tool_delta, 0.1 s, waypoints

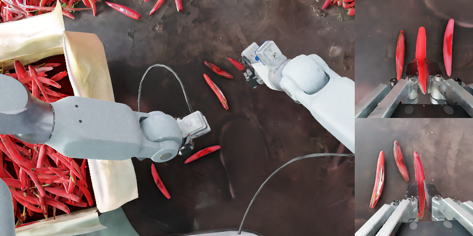R 185 1184 319, -29 91 30, 71 0 70, 11. L 30 1184 132, 23 97 11, 42 1 -91, 9. Camera 1242, 0 99 15, 100 0 0

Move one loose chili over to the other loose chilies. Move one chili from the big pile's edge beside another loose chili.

R507502503502500495495 L498510501499500501497
